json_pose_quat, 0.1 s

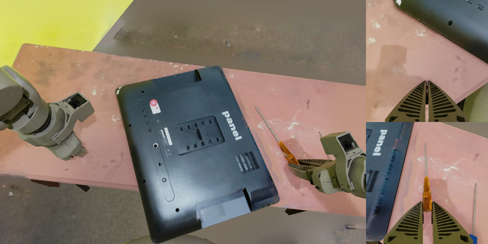R 485 -379 18, 39 14 -91, 33 -95 0, 21. L 553 210 17, 8 -7 -99, -70 -71 0, 2. Camera 303 0 713, 43 -9 -90, -7 -100 7
{"right": {"position": [0.485, -0.379, 0.018], "rotation": [0.037, -0.964, -0.161, -0.209], "gripper": 0.021}, "left": {"position": [0.553, 0.210, 0.017], "rotation": [0.019, 0.925, -0.378, 0.049], "gripper": 0.002}}

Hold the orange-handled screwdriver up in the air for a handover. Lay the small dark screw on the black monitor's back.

{"right": {"position": [0.486, -0.380, 0.030], "rotation": [0.037, -0.964, -0.163, -0.209], "gripper": 0.000}, "left": {"position": [0.550, 0.211, 0.029], "rotation": [0.022, 0.925, -0.377, 0.050]}}
